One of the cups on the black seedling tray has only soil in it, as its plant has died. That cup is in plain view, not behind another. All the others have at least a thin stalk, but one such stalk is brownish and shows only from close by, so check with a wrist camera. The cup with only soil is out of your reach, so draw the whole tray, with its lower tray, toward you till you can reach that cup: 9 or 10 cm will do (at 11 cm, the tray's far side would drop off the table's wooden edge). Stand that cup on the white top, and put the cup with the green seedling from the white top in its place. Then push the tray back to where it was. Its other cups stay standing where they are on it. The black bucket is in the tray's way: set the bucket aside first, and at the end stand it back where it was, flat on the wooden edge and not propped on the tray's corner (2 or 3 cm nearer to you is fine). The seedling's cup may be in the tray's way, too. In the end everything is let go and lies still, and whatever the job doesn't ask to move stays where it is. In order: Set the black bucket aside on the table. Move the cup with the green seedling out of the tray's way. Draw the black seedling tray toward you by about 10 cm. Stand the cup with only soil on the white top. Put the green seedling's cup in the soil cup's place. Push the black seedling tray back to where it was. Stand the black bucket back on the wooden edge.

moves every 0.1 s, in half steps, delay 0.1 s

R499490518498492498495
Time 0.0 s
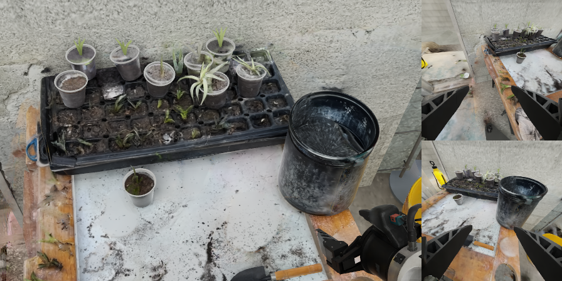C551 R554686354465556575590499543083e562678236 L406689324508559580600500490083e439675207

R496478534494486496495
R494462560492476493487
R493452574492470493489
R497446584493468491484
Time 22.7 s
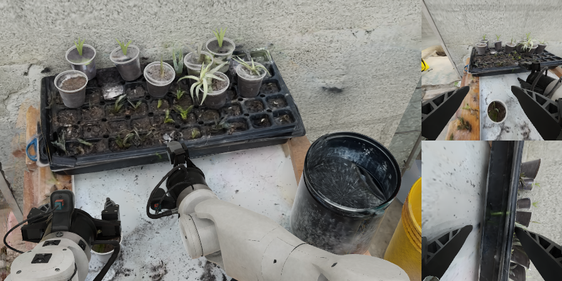C551 R482723416468538587486407535082e550661310 L447690365496553585600500505082e436683239

R499500516
R499500516
R499498514
R499498512
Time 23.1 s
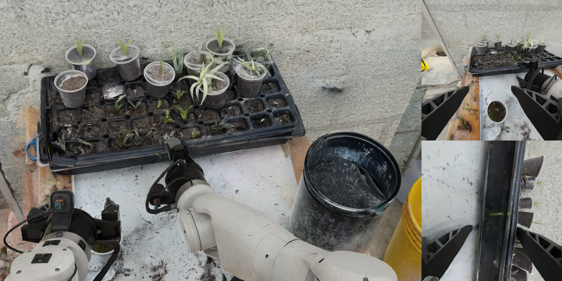C551 R482724418468538587486407535082e546660311 L447690365496553585600500505082e436683239

R499498512
R497498512
R499498512
R500500506
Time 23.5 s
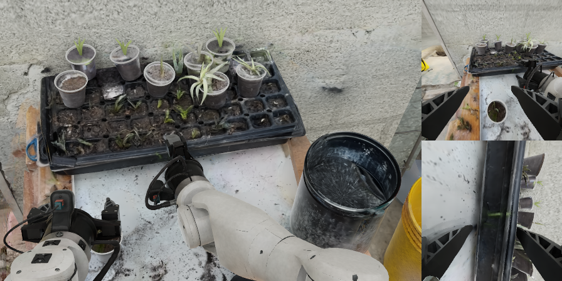C551 R481724421468538587486407535082e543660311 L447690365496553585600500505082e436683239

R502498506
R499498508
R497498512
R497498512
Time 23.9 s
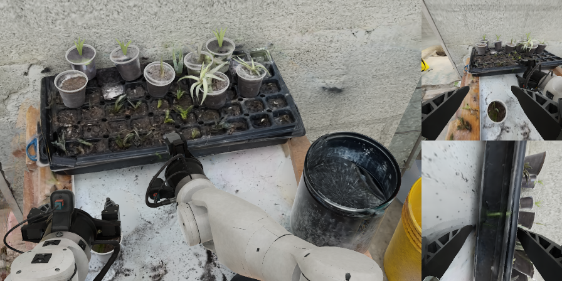C551 R481724422468538587486407535082e541659312 L447690365496553585600500505082e436683239

R499498510
R501498510
R499498510
R500498506500502502460
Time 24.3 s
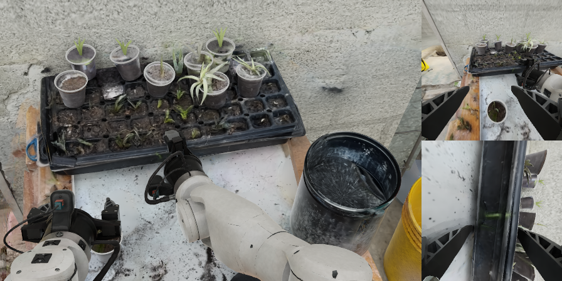C551 R481724424468538587486407535082e538658312 L447690365496553585600500505082e436683239

R502498502500502502460
R502498502500500502460
R502506498498500500460
R502506498498500500460
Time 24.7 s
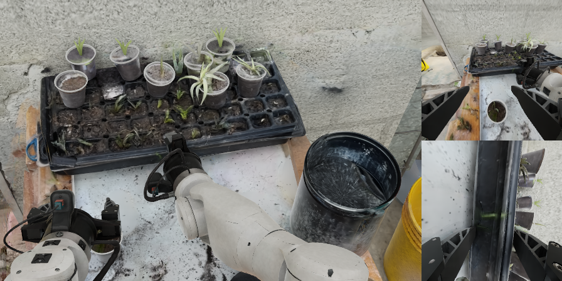C551 R480723425468537587487407534058e537658312 L447690365496553585600500505082e436683239

R502506498498500500460
R502506498
R502506498
R502506498
R502506498
R502506498
R502506498
R502506498
R502506498
R503506486
R506506474
R504506466
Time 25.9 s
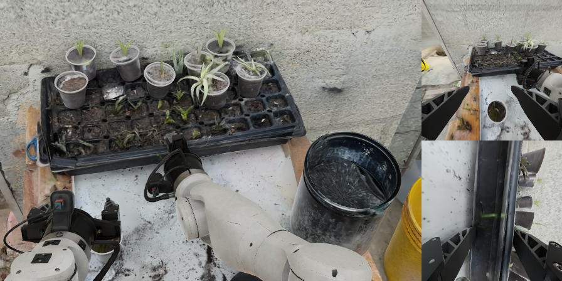C551 R481723424468537587487407535058e539658312 L447690365496553585600500505082e436683239

R498504474
R494504474
R492506467
R492506463
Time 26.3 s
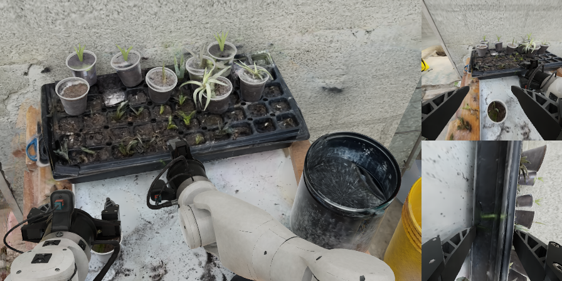C551 R483723419469537588487407535057e546660311 L447690365496553585600500505082e436683239

R492506469
R492506467
R492506463
R493506459
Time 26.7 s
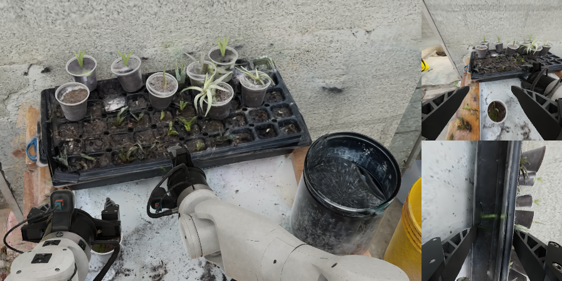C551 R483723415469537588487407535057e551661310 L447690365496553585600500505082e436683239

R492506467
R490506467
R492506463
R493506459
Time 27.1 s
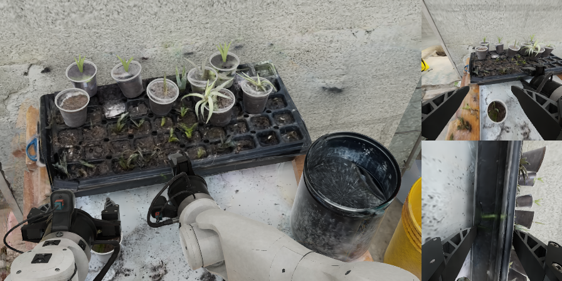C551 R484723410469537588487407535056e555662308 L447690365496553585600500505082e436683239

R492506465
R492506465
R492506463
R493506459
